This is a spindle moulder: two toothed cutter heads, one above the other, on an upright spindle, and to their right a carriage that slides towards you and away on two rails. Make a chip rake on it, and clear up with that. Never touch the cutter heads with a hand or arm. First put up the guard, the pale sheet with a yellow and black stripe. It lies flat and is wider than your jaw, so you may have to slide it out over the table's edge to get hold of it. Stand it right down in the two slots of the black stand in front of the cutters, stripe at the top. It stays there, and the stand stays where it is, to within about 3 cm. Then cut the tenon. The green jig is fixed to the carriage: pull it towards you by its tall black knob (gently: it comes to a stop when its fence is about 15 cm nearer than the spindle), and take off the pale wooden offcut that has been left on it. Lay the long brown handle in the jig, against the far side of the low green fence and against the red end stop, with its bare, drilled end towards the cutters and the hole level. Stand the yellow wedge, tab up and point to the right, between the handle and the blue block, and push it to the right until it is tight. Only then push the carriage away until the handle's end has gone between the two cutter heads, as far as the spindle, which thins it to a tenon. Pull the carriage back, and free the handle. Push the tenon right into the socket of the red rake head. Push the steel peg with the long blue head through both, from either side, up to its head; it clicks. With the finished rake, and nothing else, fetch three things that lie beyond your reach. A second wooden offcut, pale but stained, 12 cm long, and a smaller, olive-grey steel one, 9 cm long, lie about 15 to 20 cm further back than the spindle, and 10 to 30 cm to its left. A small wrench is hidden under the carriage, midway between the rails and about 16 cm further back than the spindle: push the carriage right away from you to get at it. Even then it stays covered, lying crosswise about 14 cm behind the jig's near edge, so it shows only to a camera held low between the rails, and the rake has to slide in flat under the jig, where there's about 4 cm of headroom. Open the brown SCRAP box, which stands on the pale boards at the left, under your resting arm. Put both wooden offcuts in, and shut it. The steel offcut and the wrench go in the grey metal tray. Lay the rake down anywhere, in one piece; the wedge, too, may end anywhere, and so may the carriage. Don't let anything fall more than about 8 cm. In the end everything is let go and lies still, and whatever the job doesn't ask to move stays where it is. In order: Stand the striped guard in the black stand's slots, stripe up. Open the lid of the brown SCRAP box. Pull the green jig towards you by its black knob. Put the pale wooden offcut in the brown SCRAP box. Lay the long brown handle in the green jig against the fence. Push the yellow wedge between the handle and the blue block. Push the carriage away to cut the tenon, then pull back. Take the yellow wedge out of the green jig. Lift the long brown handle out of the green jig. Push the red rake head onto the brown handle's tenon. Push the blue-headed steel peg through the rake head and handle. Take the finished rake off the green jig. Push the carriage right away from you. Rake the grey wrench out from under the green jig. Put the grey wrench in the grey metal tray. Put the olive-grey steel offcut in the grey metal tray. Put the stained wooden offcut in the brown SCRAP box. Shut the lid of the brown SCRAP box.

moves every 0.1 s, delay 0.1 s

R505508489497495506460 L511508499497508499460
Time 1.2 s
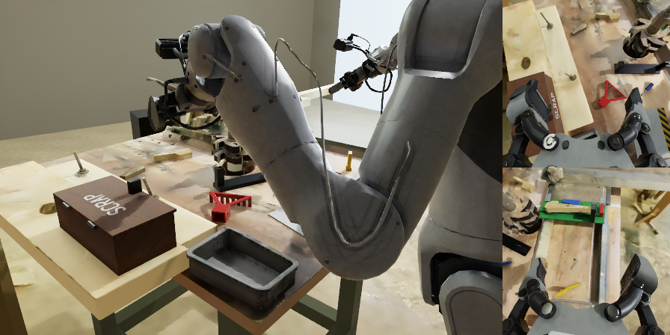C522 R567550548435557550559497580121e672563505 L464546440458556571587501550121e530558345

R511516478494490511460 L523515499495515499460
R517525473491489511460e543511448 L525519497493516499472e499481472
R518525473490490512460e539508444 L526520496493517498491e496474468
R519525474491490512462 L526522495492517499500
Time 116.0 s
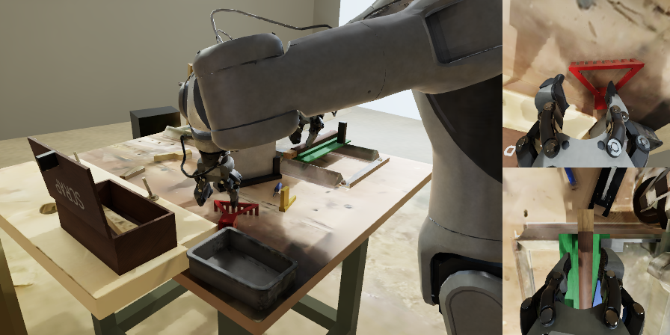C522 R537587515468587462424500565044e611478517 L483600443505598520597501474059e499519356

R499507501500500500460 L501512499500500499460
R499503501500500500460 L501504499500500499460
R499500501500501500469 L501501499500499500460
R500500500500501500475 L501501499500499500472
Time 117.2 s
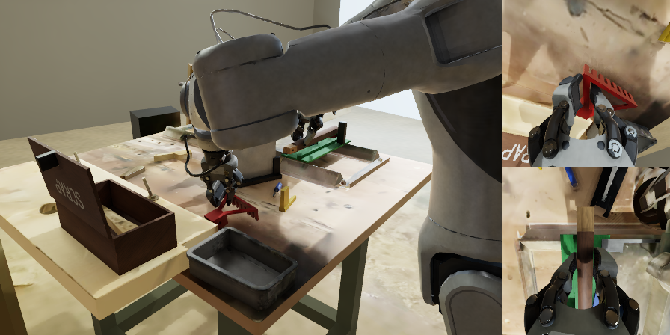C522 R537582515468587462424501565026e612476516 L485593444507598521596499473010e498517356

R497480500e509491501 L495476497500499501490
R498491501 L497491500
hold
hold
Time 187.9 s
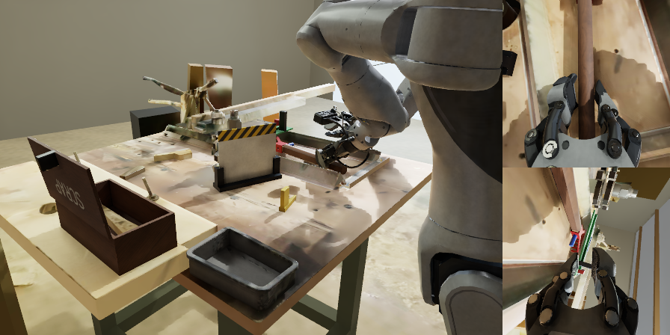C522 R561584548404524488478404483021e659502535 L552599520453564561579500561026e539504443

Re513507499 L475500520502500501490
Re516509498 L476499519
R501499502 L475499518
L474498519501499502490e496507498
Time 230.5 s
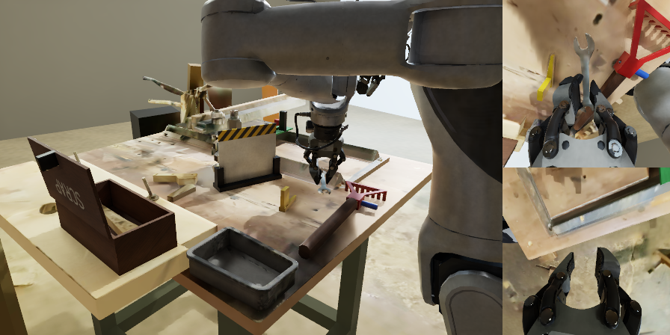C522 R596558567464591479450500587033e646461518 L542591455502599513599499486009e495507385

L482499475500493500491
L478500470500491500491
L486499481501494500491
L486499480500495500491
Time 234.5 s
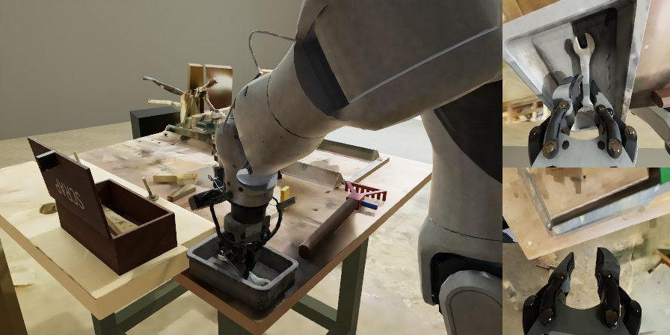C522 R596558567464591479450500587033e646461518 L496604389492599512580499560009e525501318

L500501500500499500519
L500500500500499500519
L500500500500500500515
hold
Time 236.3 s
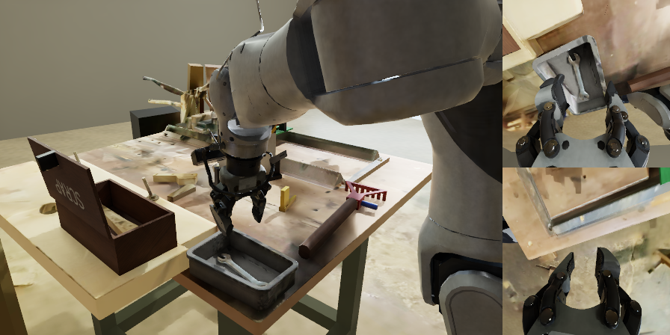C522 R596558567464591479450500587033e646461518 L494586403494598516589498546059e521502321

L495494525502508501500
L495494524502508501500
L493493531503510501500
L492492537503511501500
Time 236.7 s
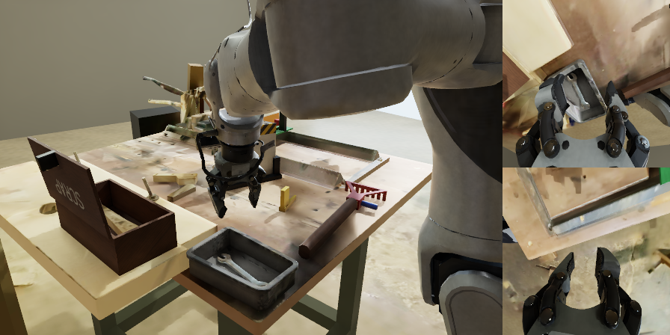C522 R596558567464591479450500587033e646461518 L492584415495598520594498533059e514503328

L494494524502507500500
L491497523502507500500
L486498529502508501500
L484498535503509501500
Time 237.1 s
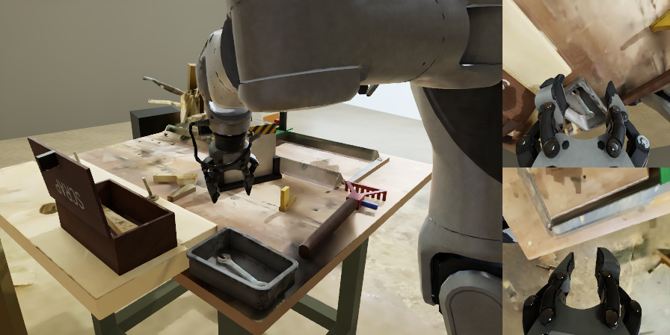C522 R596558567464591479450500587033e646461518 L488583426498597523598497521059e507504335

L489498522502506501500
L487500519502505501500e491508515
L481502525502507500500e489511521
L479505530502507500500
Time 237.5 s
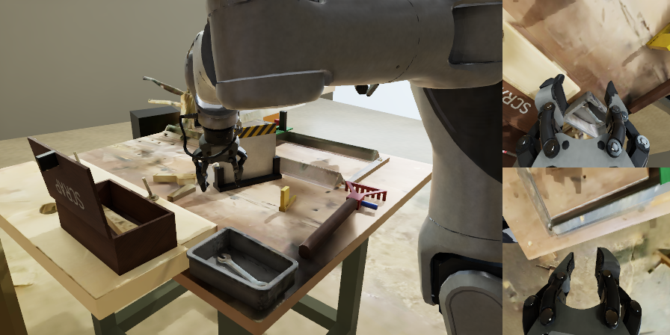C522 R596558567464591479450500587033e646461518 L482582436500596527599497510059e502505344

L486504519501504500500
L486503519501505500500
L481504525502507500500
L478504530503507501500
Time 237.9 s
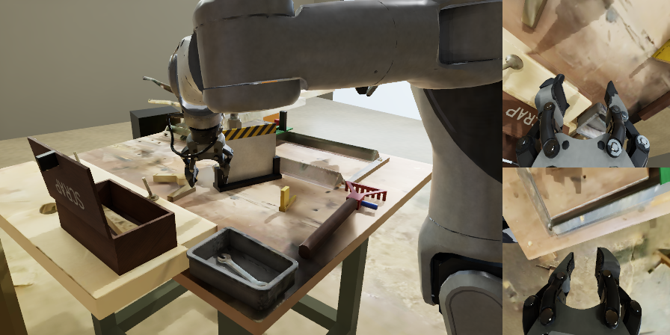C522 R596558567464591479450500587033e646461518 L475584446502596529600497501059e498508353

L485503520501504501500
L485503520501504500500
L481503525502507500500
L478503528502507501500
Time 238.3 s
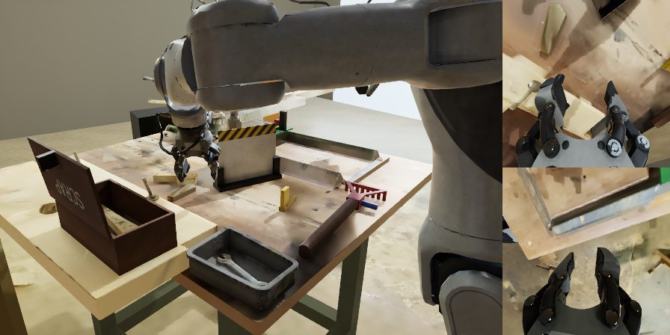C522 R596558567464591479450500587033e646461518 L468586455504595531600498492059e496510364

L485502520501504501500
L487502517501503500500e499509520
L487501516502504500500e500509520
L490502515502503500500
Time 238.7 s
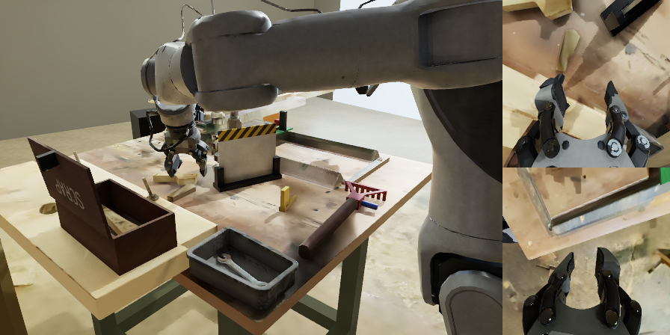C522 R596558567464591479450500587033e646461518 L462587463506594532599499484059e495512373

L491502512501502500500
L493502510500502500500
L494501508
L495500507501501500500
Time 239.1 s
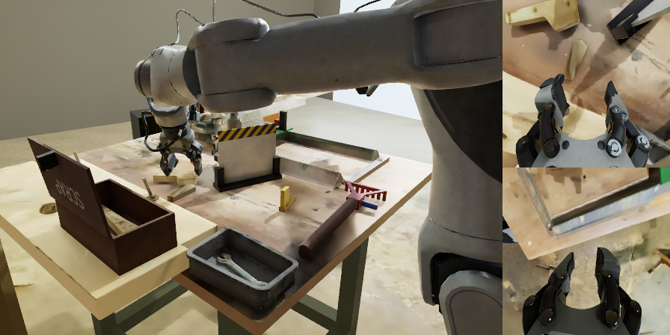C522 R596558567464591479450500587033e646461518 L460588466507594532598499482059e495514379

L496499506501502501500
L496499506
L496499507
L496500506501501500500
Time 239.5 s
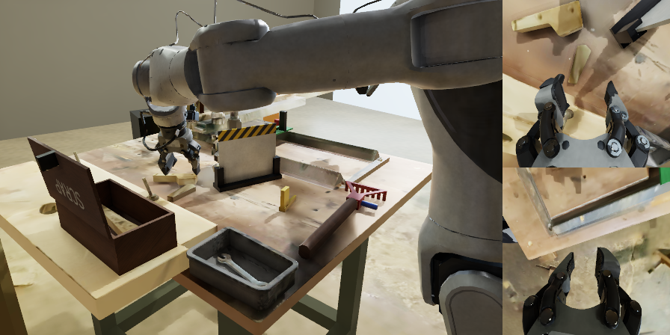C522 R596558567464591479450500587033e646461518 L458588468507594533598500480059e495514382

L497499504
L498499502
hold
hold
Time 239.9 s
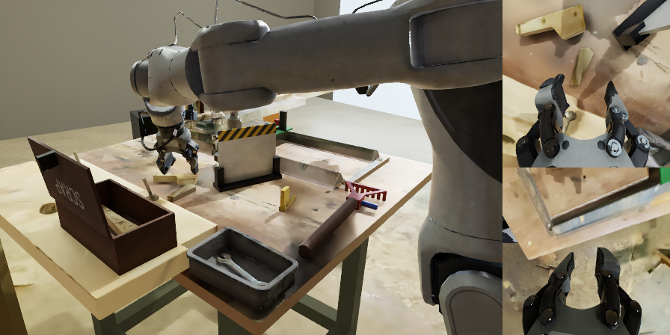C522 R596558567464591479450500587033e646461518 L457588469508594533598500479059e495515385

hold
L498512507497504501500
L497526513494507502500
L499529515493506501500
L499526508496503501500
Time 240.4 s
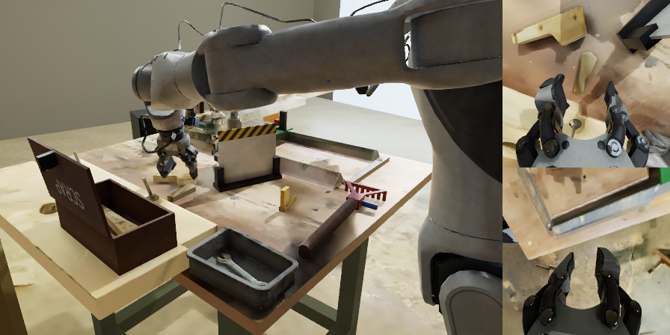C522 R596558567464591479450500587033e646461518 L457595473508596527596500471059e497517393

L498524503498501501500
L499524498
L501522499
L501513499499500500460
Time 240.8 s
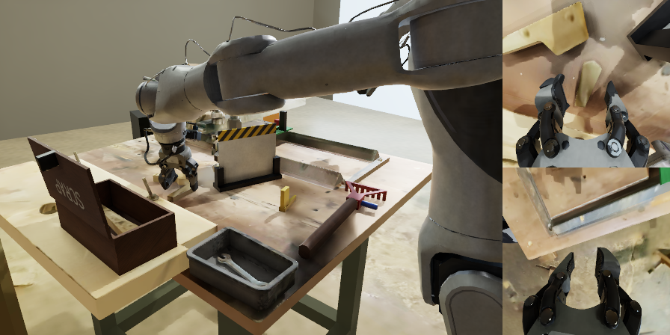C522 R596558567464591479450500587033e646461518 L456604475507596525595500470059e500520401

L501505499499500500460
L500501500500500500460
L500501499500500500473
L500501499500500500475
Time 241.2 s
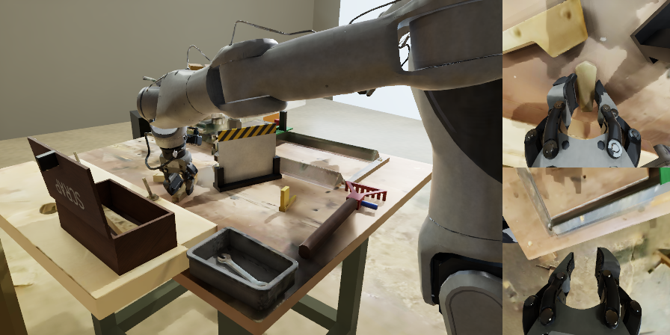C522 R596558567464591479450500587033e646461518 L456605474508597525595500470026e500521401

L500501499500500500475
L500501499500499500475
L501483494500497500490
L502466490500496499490
L500454490501496500490
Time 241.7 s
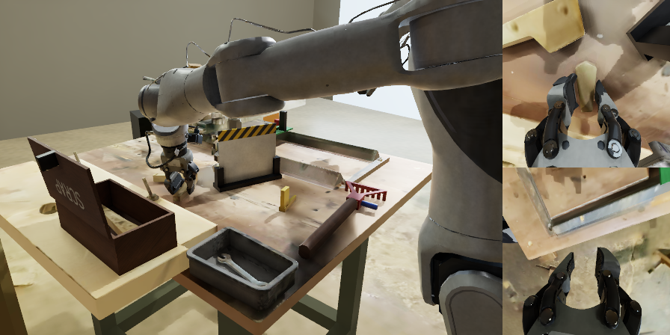C522 R596558567464591479450500587033e646461518 L457599472507597524596499473026e499519397

L500454491501496501490
L500472495
L499489499
hold
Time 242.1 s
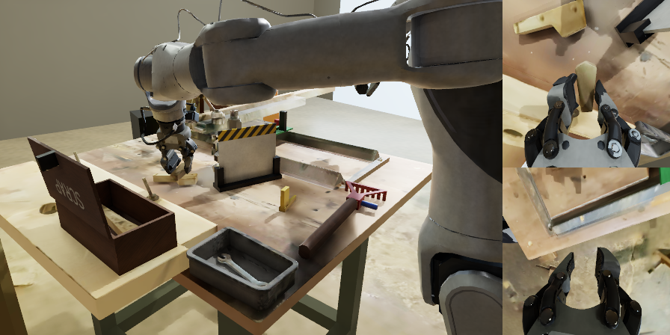C522 R596558567464591479450500587033e646461518 L457588470506597525597500476026e496513388

hold
hold
L509500489500495499490
L519500477500491499490
L524501471500491500490
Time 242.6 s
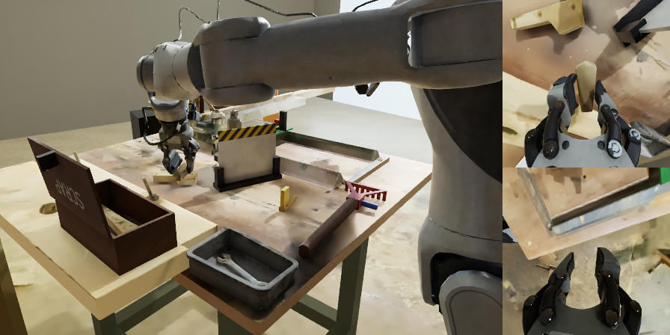C522 R596558567464591479450500587033e646461518 L460588465504597526599500484026e495513382

L525501472500492500490
L526500472499492499490
L524500472499492499490
L523500472500492500490
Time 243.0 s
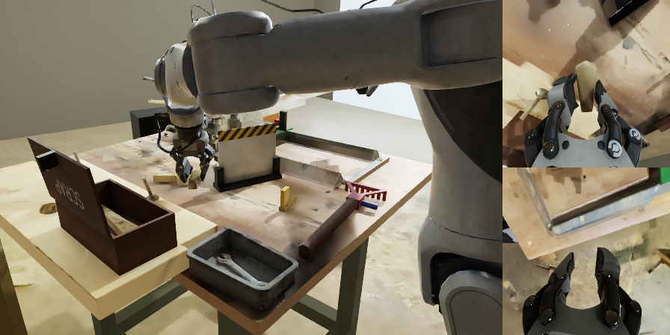C522 R596558567464591479450500587033e646461518 L470588454501597525600500498026e496512365

L523501471500491500490
L522501471500491499490
L521502470499492499490
L519502468499492500490e512500468
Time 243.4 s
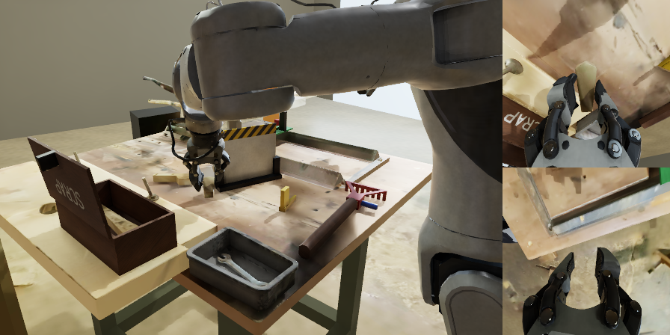C522 R596558567464591479450500587033e646461518 L478588442497597525599500511026e499510352

L518503468499492500490e514499469
L515503467499492499490
L514502467500492499490
L513502466500492500490
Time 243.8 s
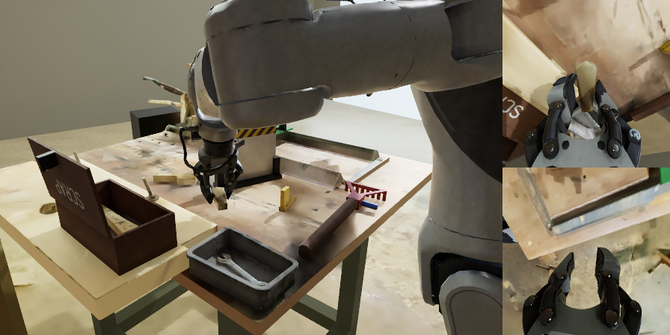C522 R596558567464591479450500587033e646461518 L484588429495597524597499524026e505508340

L513504465499492500490
L513504465499492499490
L513504465499492499490
L512503465499492499490
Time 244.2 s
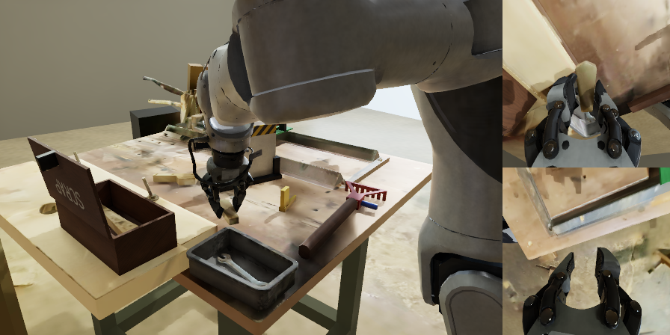C522 R596558567464591479450500587033e646461518 L489589415492597522594500535026e513503329

L513503464499492499490
L512504465499492500490
L513504464498492499490
L513504464498492499490
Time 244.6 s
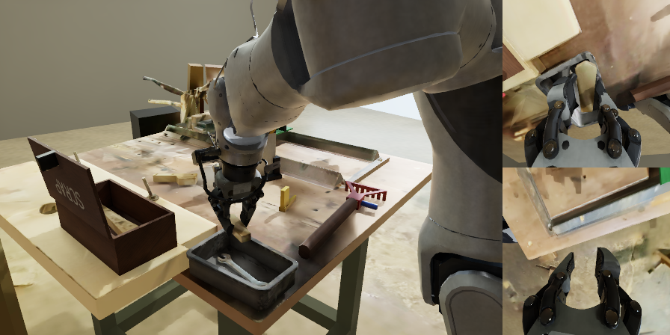C522 R596558567464591479450500587033e646461518 L493590401491598520589499545026e523498320

L511503467499492500490
L507502480499495500490e514484493
L504509488500496500490e503490500
L504515491500497500490
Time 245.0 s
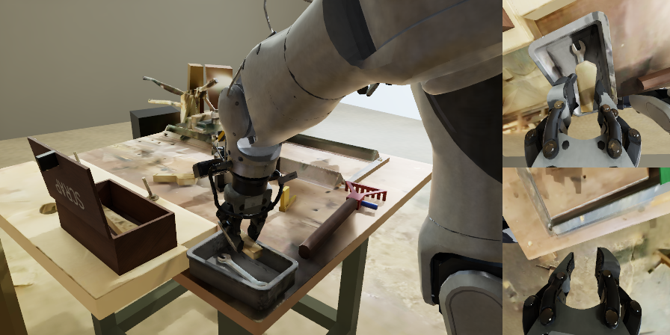C522 R596558567464591479450500587033e646461518 L496592392488597519585500553026e529493316

L504518491499497499490
L502516497
L501514499499498499490
L501508499
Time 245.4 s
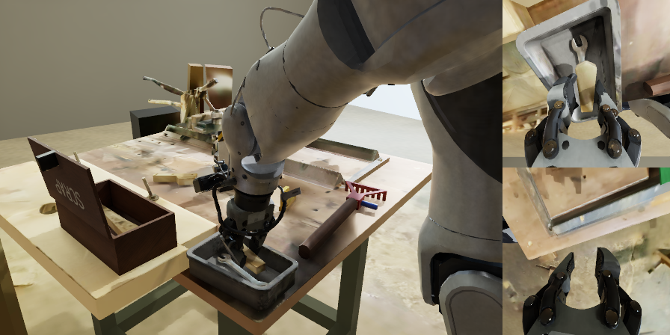C522 R596558567464591479450500587033e646461518 L497598390488598518583500556026e528493317

L501506500
L500507500
L501508499
L500507499500499500490
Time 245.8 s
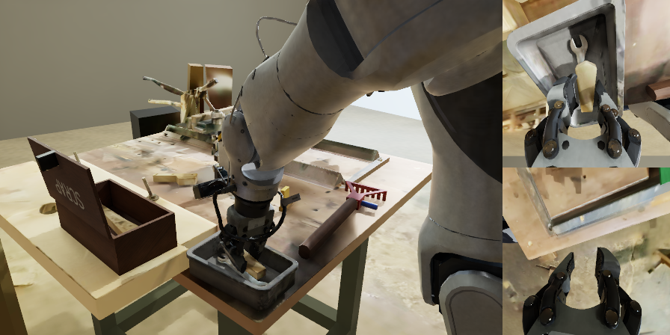C522 R596558567464591479450500587033e646461518 L497600390489598518583499556026e526494318

L500507500
L501507500
L501506499
L501503499
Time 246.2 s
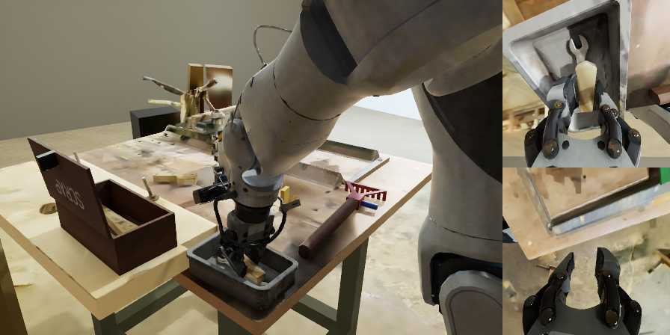C522 R596558567464591479450500587033e646461518 L497603390489598518582499557026e525495318

hold
L500501500500499500514
L500501500500499500509
L501501500500500500507
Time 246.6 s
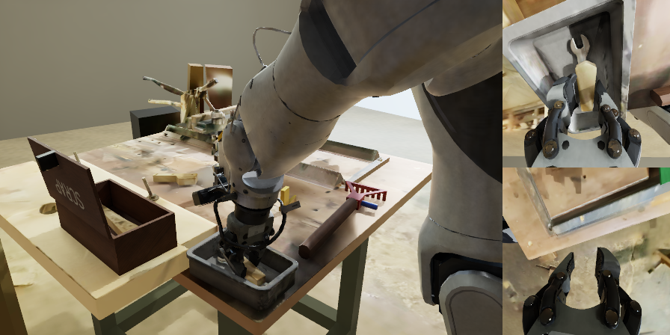C522 R596558567464591479450500587033e646461518 L497603390488598518582500558034e525495318

hold
hold
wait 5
L500477500
L500454501
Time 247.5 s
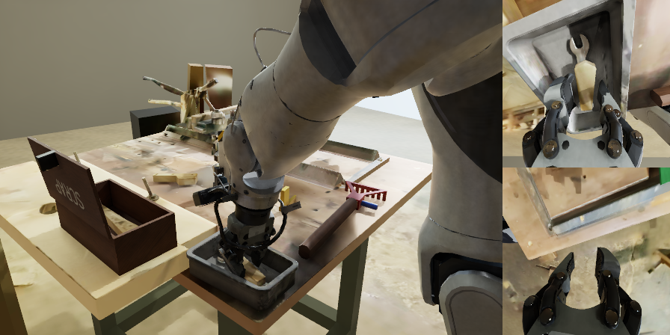C522 R596558567464591479450500587033e646461518 L498600390490598517582499558034e526495318

L490455518501498502540
L486467532502497502540
L487480539502498502530
L486488537502498502510
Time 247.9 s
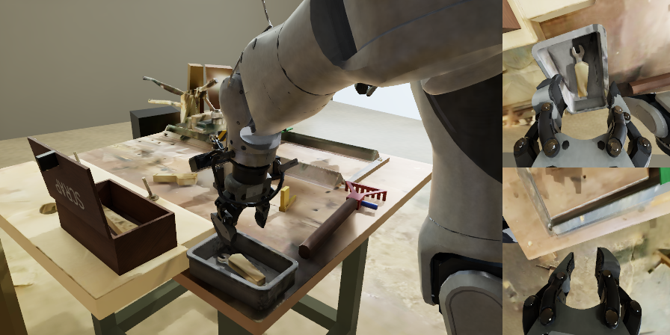C522 R596558567464591479450500587033e646461518 L494587399487598517579500561074e525495319

L489491537502498501500
L492494523
L492494524501499501500
L489493529501497501500
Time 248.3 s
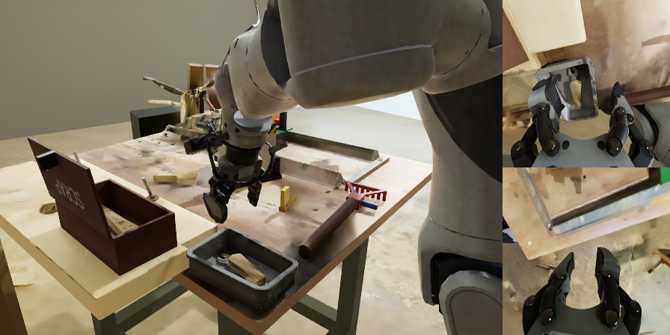C522 R596558567464591479450500587033e646461518 L491585410486598517577500563076e516501326

L488491537502497502500
L492494523
L489495523501499501500
L483495527501497501500
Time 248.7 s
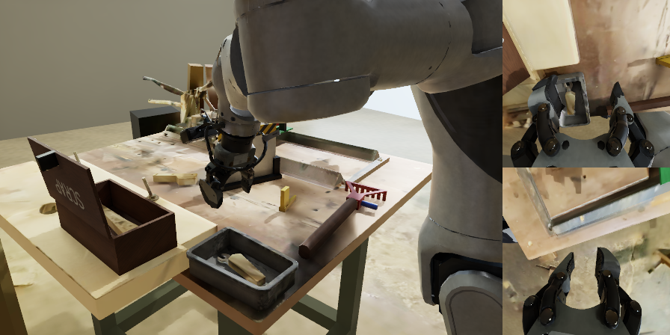C522 R596558567464591479450500587034e646461518 L487583421484597517575501566076e508506334

L481494534502496501500
L479495532502496501500
L476497531502496502500
L475497529502495502500e488515527
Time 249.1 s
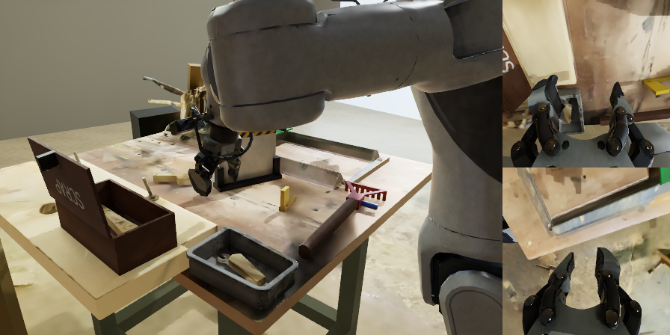C522 R596558567464591479450500587034e646461518 L479582434481596519571501570076e502510344

L485498518501497501500e493511517
L486500518501497500500
L479500523501495500500
L475498528501495501500
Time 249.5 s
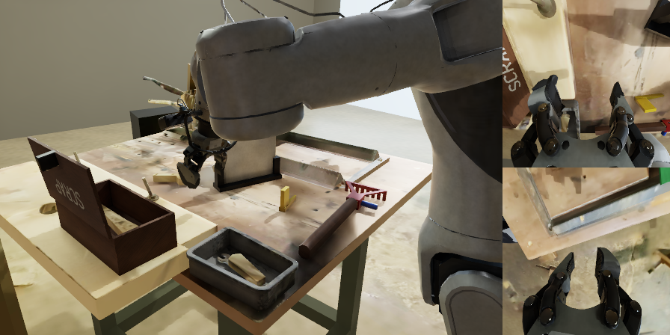C522 R596558567464591479450500587034e646461518 L471581442479596519567500574076e499514353

L484498517501497501500
L486499519501497501500
L481500525501496501500
L480500531501496501500
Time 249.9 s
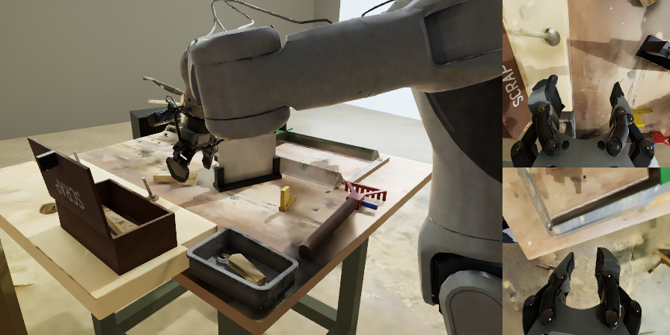C522 R596558567464591479450500587034e646461518 L464582452476595519563500577076e497516363

L482502532501496501500
L485503534501496501500
L486503533501496501500
L489504534501496501500
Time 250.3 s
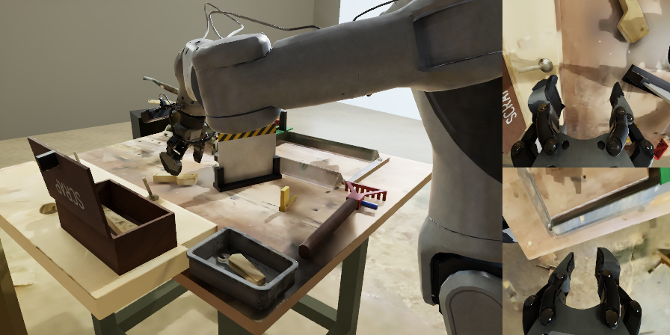C522 R596558567464591479450500587034e646461518 L458583465474595518559500581076e496519377

L491505535501497501500
L494505533501498501500
L495502521
L496502517500498500500
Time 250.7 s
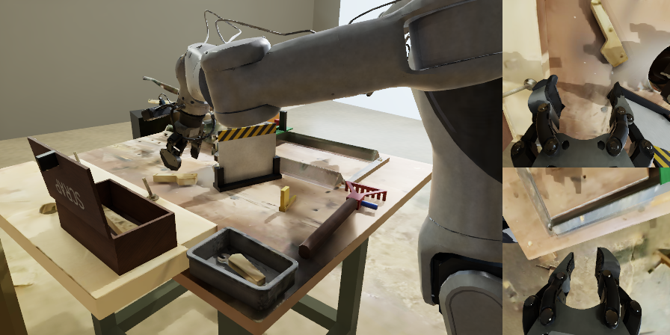C522 R596558567464591479450500587034e646461518 L456585477472594519556500583076e497520390

L495502517
L497502518
L497501514501499501500
L497501511
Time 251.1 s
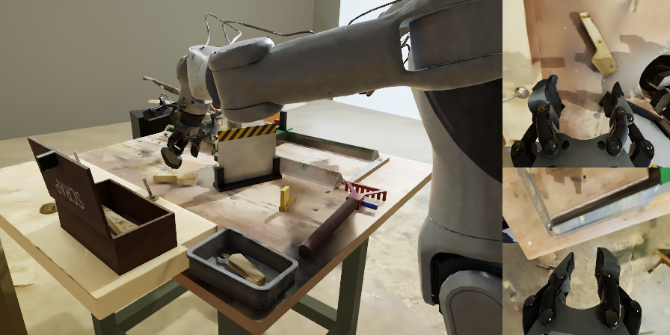C522 R596558567464591479450500587034e646461518 L454587483472594518555500584076e499521398

L498501509
L498500507
L497498506
L497499506500499500500
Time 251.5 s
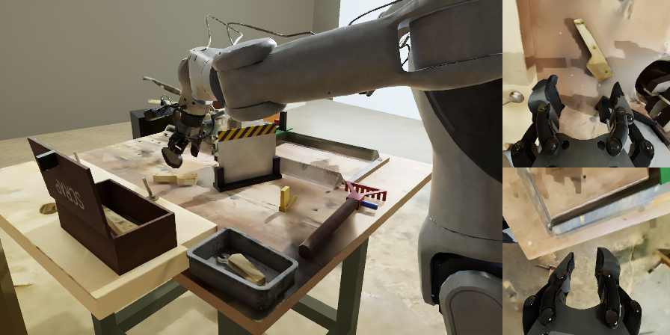C522 R596558567464591479450500587034e646461518 L454588486472594518554500584076e501521402

L498499507
L499499507
L498499504
L498498501
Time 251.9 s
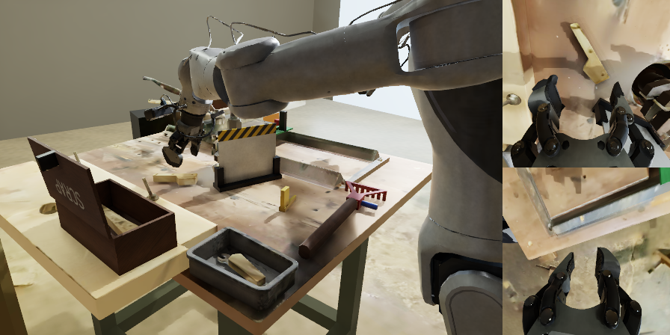C522 R596558567464591479450500587034e646461518 L454588488472594518554500584076e502521405

L498498500
L499498500
hold
hold
L498499499
L498499499
L499499500
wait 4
L496509504501493500500
L494519509501486500500
L497525511500485499500
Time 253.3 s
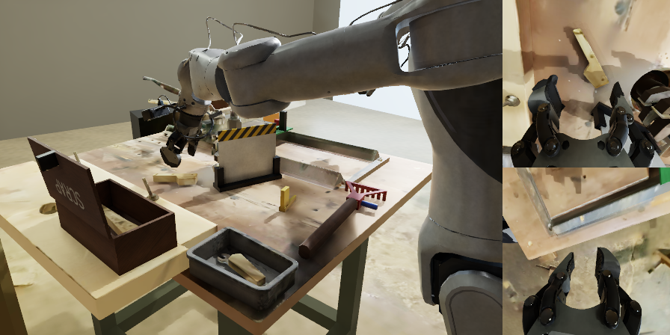C522 R596558567464591479450500587034e646461518 L451591490469594516545500589076e505522409

L498525510500487499500
L499523506500491499500
L501522502500495499500
L501520501
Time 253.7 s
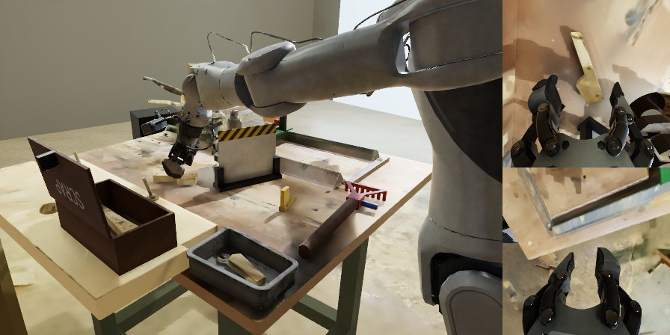C522 R596558567464591479450500587034e646461518 L450599493467594512533500594076e512524420

L502520500
L502513499500500499460
L502506499500500499460
L501501500500500500460
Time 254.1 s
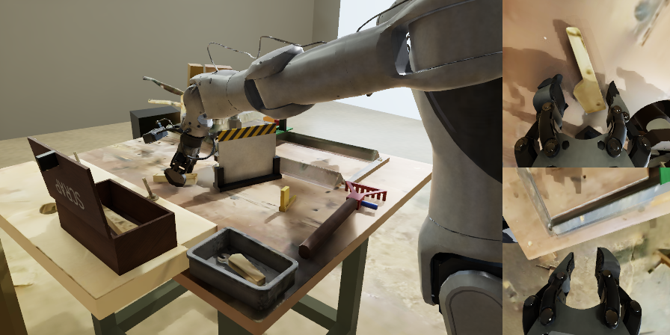C522 R596558567464591479450500587034e646461518 L450604493467594512533499595046e515525423

L501501500500500500460
L501501499500500500460
L500502498500499500460
L501484494500506500490
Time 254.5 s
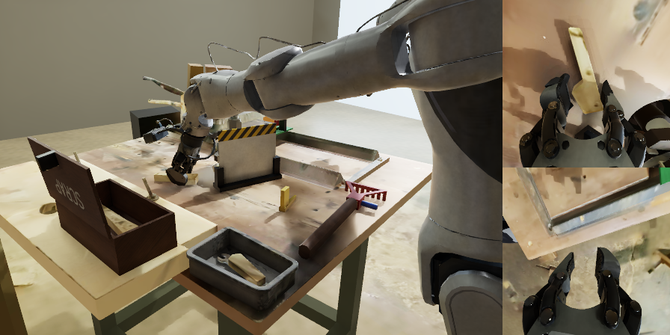C522 R596558567464591479450500587034e646461518 L450604493467594512532499595045e513525420

L502467490500512500490
L498458487500514501490
L501456489500515500490
L501472494500509500490
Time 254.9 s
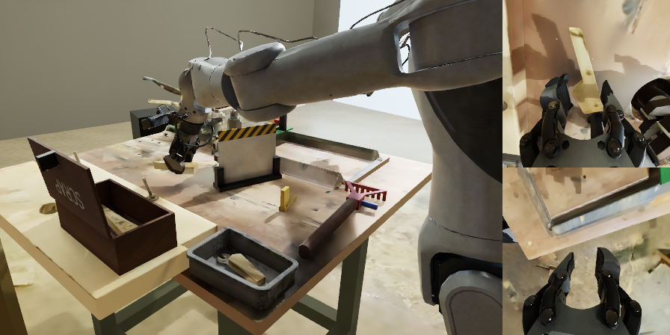C522 R596558567464591479450500587034e646461518 L452590489471594517550499587045e504523409

L498490497e497501493
Le501506499
L502502502
L502501501
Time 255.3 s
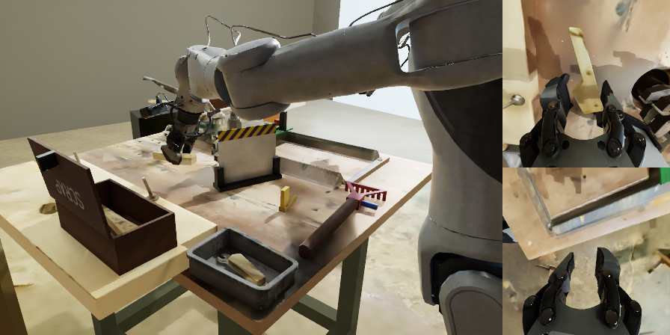C522 R596558567464591479450500587034e646461518 L451587488470594518551500586045e502521405

hold
hold
hold
hold
